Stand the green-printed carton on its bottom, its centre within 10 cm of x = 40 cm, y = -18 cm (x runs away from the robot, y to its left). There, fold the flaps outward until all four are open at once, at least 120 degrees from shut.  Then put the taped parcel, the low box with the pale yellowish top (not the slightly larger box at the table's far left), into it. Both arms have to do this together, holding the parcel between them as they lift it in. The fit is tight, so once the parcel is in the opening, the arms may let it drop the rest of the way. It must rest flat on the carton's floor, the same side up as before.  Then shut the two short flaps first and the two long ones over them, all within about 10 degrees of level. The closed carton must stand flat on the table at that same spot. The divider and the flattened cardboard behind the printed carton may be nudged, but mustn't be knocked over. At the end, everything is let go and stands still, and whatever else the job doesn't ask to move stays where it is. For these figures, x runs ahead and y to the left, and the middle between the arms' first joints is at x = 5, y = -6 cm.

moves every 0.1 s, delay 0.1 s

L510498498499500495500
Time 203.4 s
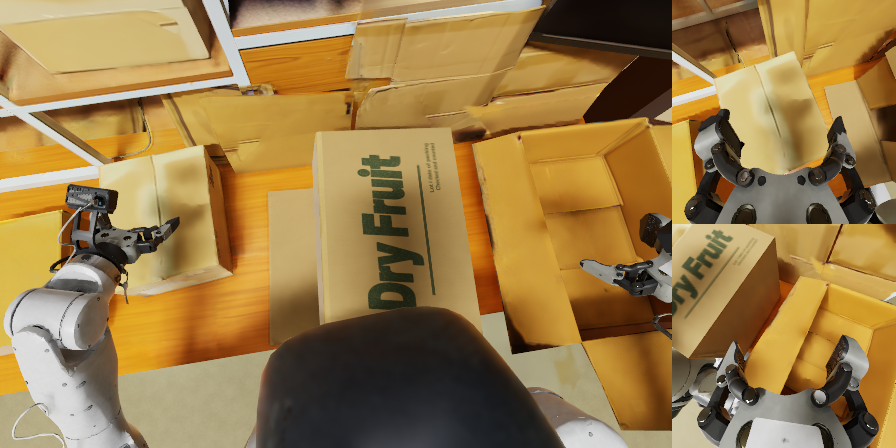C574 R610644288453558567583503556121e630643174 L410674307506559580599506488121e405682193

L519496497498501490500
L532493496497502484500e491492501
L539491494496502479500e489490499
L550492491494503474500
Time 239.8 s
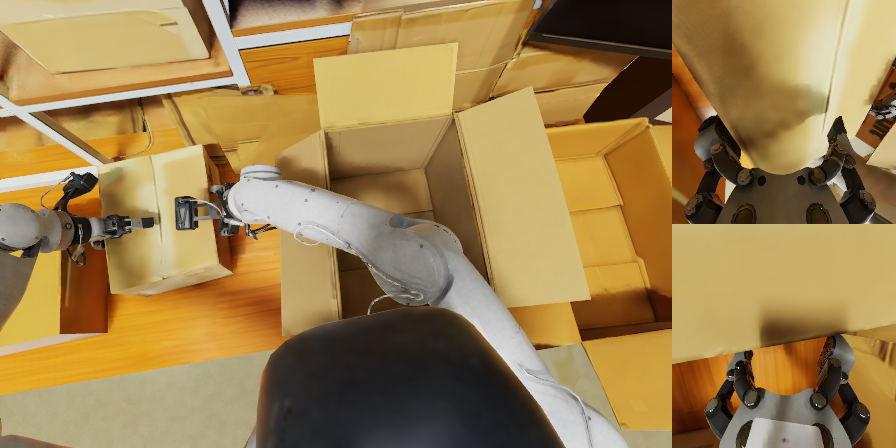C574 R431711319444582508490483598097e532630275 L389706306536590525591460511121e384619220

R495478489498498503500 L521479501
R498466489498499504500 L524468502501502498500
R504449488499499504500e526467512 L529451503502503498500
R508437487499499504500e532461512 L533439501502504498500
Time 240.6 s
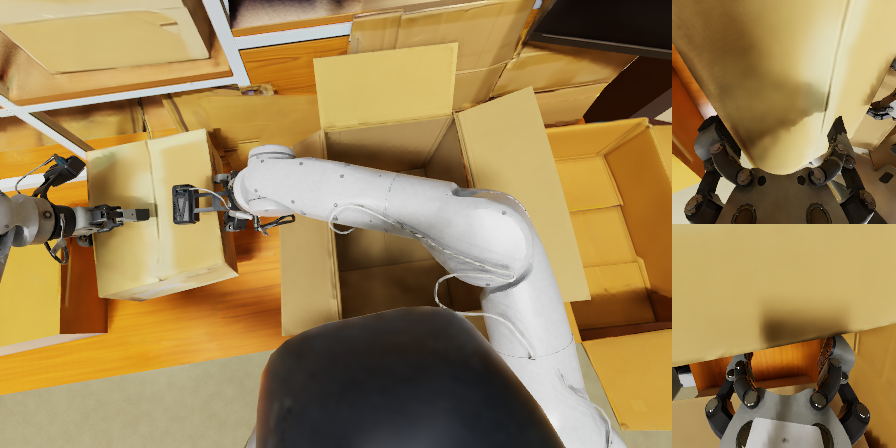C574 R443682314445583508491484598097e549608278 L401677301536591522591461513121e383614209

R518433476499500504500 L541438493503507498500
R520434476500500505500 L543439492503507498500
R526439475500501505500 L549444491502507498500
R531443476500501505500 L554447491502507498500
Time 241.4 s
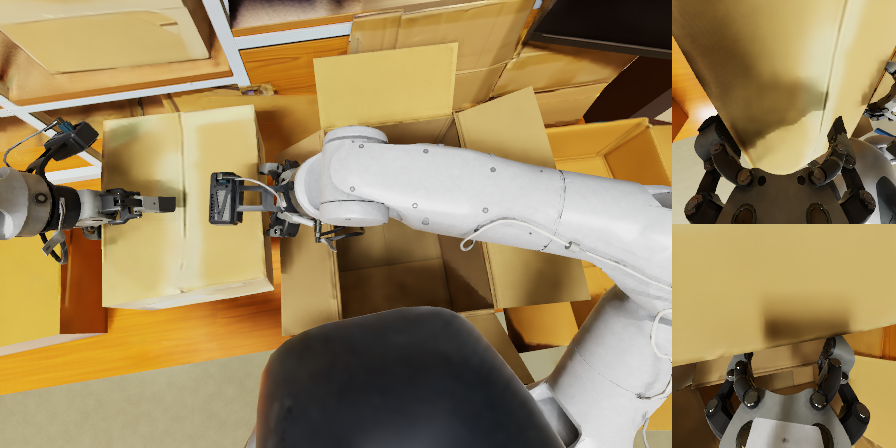C574 R478645302446583513501485599097e587586267 L435639295539590521591460504121e386604210

R550471488500498505500e556499476 L571477496501506499500
R550475490500498505500e554504475 L572480497501505499500
R551480492500497504500 L573485498501505499500
R551483494499497504500 L573488498500505499500
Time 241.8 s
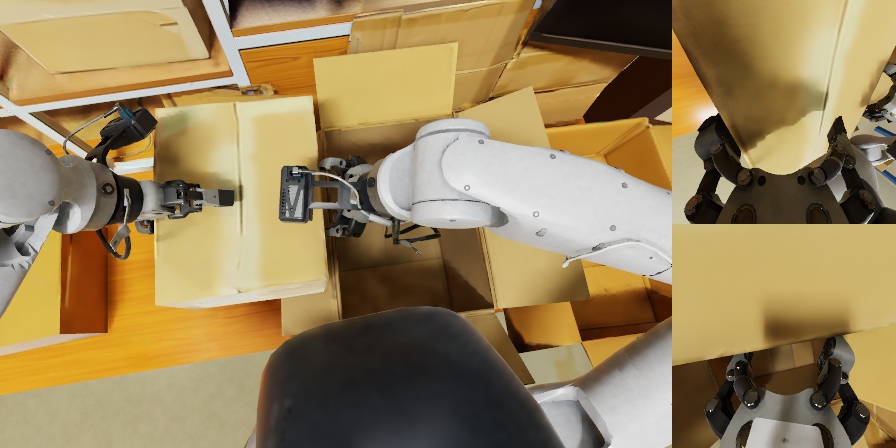C574 R500639301446583515502484599097e606587259 L456633295539590521591459503121e391597217

R551486495499497505500 L573490500500504499500
R551488496500497505500 L572491501501504500500
R551490497500497505500 L572493501501504499500
R550491498500497505500 L571494502501504499500
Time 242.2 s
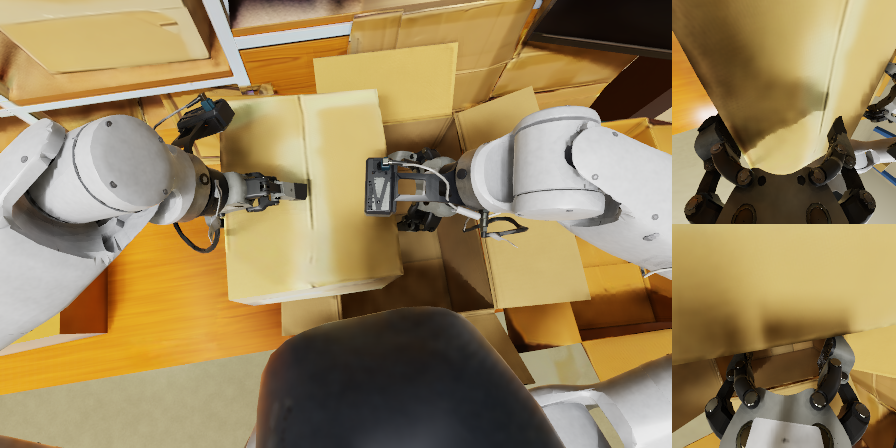C574 R525636303446583514502484599097e624598249 L481631296539590521591460503121e401590228

R550492499499497505500 L571495504501504499500e541482531
R550492500500497505500 L571495505501504499500e545482529
R543492500499497505500 L565496505501504499500
R539493500499497505500 L561495505501503499500
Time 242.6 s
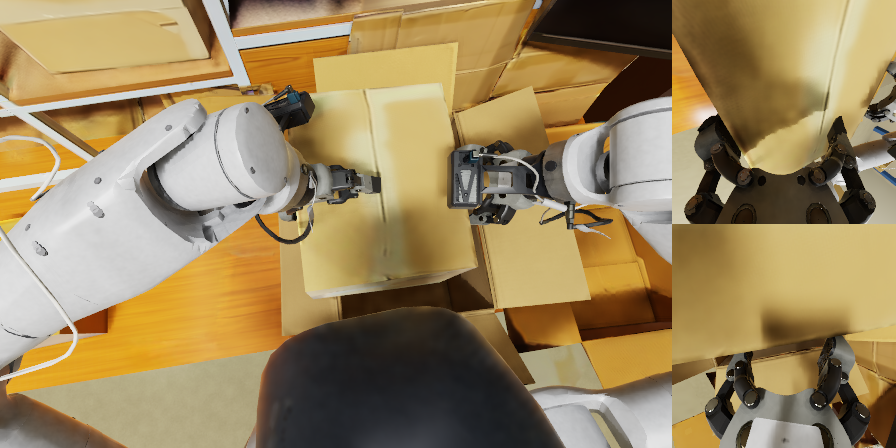C574 R550636305447583514502484599097e635611240 L506631299539590520592460502121e416584240

R527494499499497505500 L549495503501503498500
R518494497500497505500 L540494501501503498500
R503494494499497505500 L525494499501503498500e518490500
R492493493499497505500e501497496 L515494497501503498500e510490495
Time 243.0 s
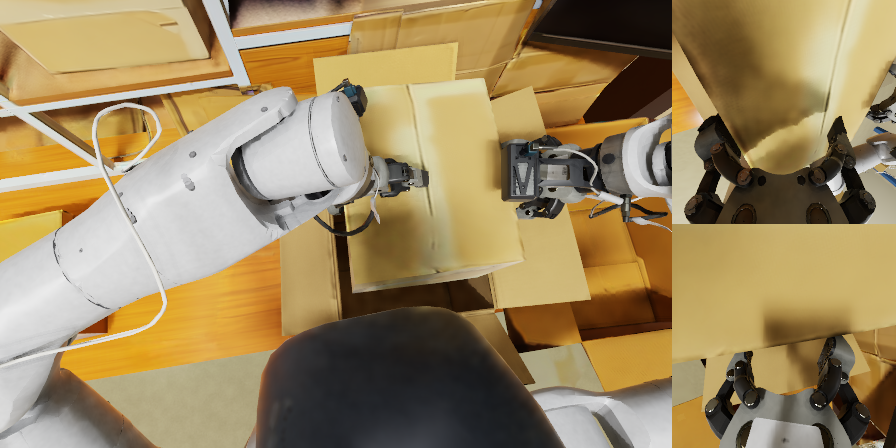C574 R566636308446583515502484599097e639618236 L522631301539590520592460502121e428583247

R487493492499496505500e500495497 L509494496501503499500
R487492492500496504500 L509494496502503498500
R487492492500496504500 L509494496502503498500
R487493492500496504500 L509494496501503498500
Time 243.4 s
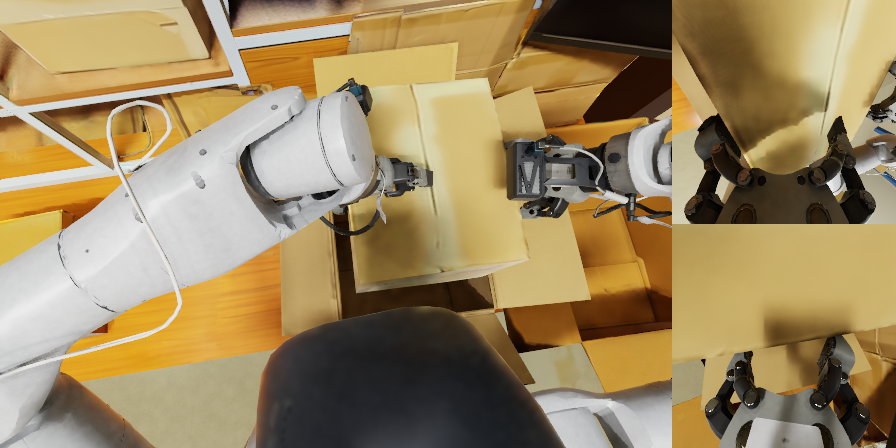C574 R566636308446583514502485599097e639618235 L522631301538590520592461502121e429581246

R487493492500496504500 L509494496501503498500
R487493492500497504500 L509494496501503498500
R487502492500497504500 L509502496501503498500
R487510492500496504500 L509511496501503498500
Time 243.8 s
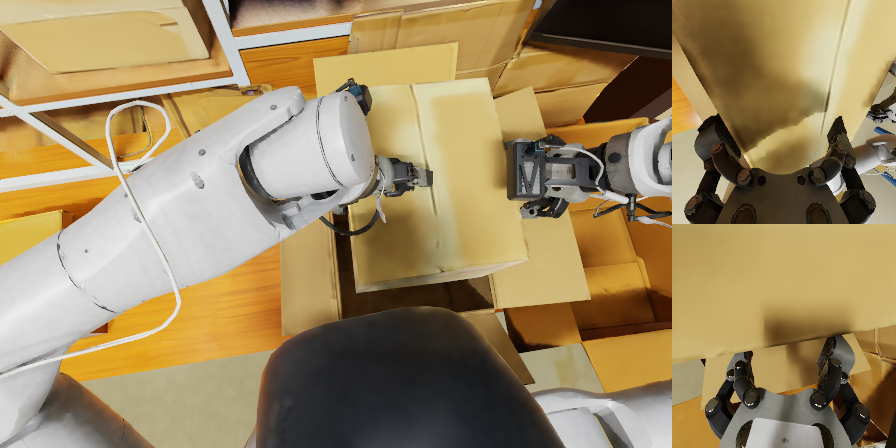C574 R566637308446583515503484599097e639618235 L522632301538590520592461502121e429581246

R487524491499496504500 L510524495500503498500
R487532491499496504500 L510531495500503498500e499504503
R487536489498496504500 L510535494500503497500e500502502
R486536489498496504500 L509535494501503498500
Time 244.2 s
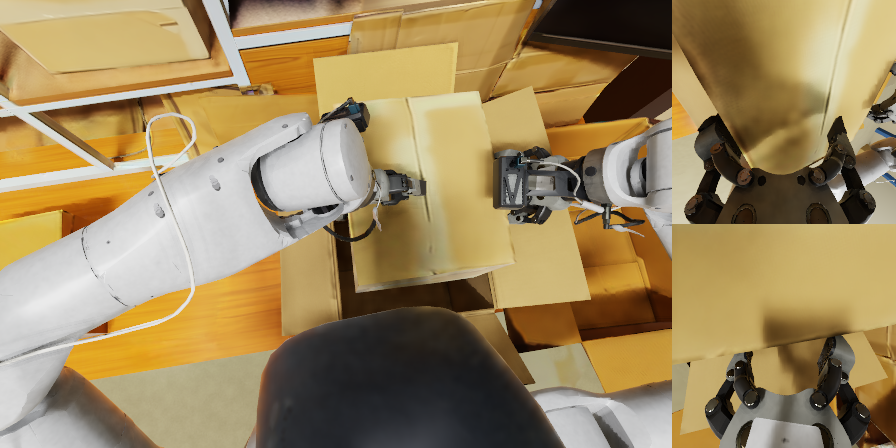C574 R566648308446583515502483599097e640624234 L522643301538590520592460502121e428584248

R486536489498496504500 L509535494500503498500
R486536489499496505500 L510535495500503498500
R487526490499496505500 L510525495500503497500e504502503
R488516489498497504500 L510516495500502497500e506495499
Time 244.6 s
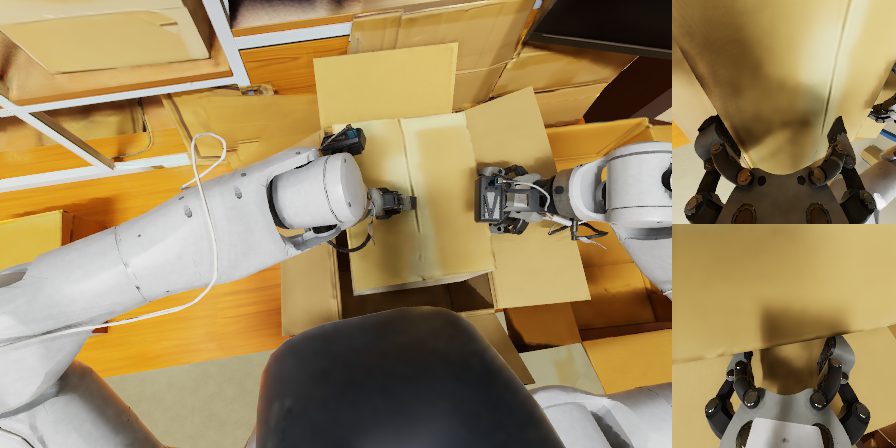C574 R566664308446583515502483599097e642631231 L522659301538590520592461501121e427588250

R496501492499497504500 L500499495501502498500
R504491493499497504500 L492489495501503498500
R511479498498500506500 L481478495502502498500
R515471504498504507500 L472475494
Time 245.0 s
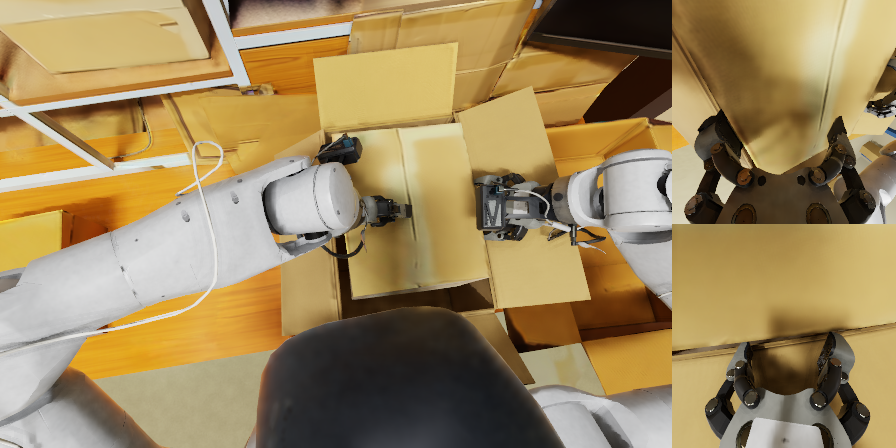C574 R567665306443581511500486599097e642635230 L520660299540590519591459499121e425586248

R518468508495513513493 L471481488508508497493e467493469
R517465509491520520493 L476487485516517494493e459502467
R522467512489522524481 L478496478519522492492
R525470515489522524485 L480500476520523491495
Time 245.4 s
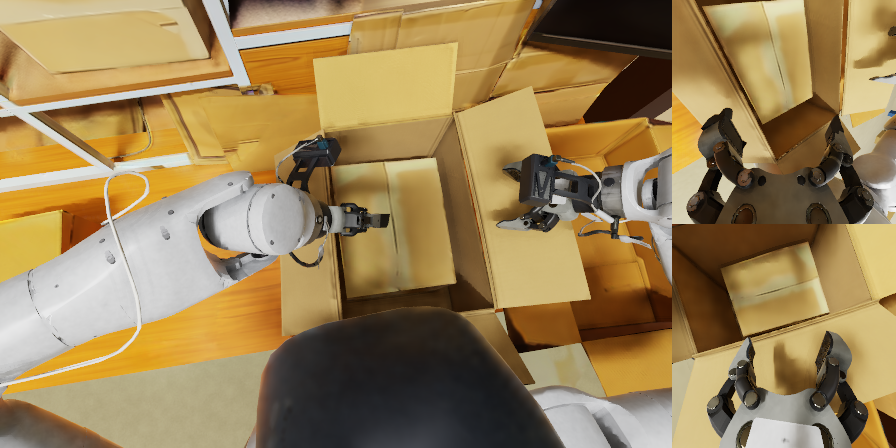C574 R575650309427566518525501597086e642641226 L509652294554580526584454470114e409587235

R529475517489523524477 L482505473520523491494
R531477517489523524484 L485508472521523491500
R533480517489523525477 L488510472520523491494
R534483518489523524484 L490511472520523491495
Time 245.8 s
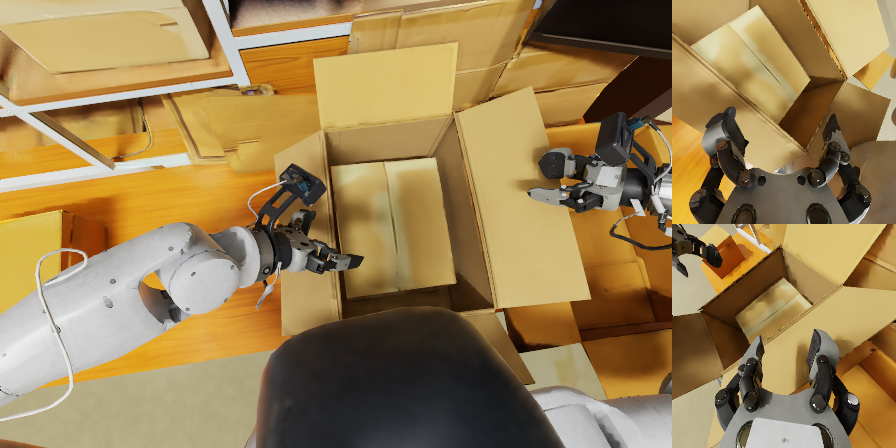C574 R586642314418546533548525584061e641649221 L503654284571565527563458434108e394597224

R536488519489522524477e498512482 L492512472520523491493e477540477
R536490519489522524484e498509482 L493513472520523491495e482538481
R539498520489519519475 L497512473520523490494
R540500521492514515482 L499513473520523491500
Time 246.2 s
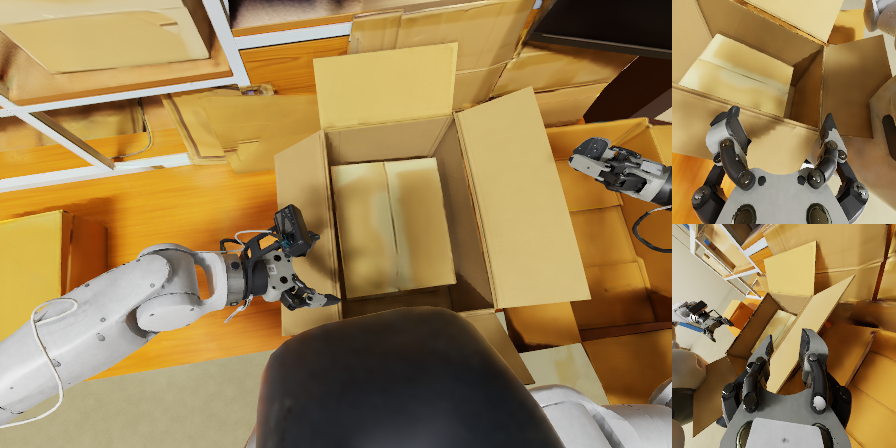C574 R600638322419524554557555561034e640654216 L501658273587546515528478407101e385610216

R541510524496507508476 L501514473520523491494
R540522525499502502484 L502514473520523491495
R521537518499501500486 L506513474520523491493
R502547510499501500495 L509511474520523491495
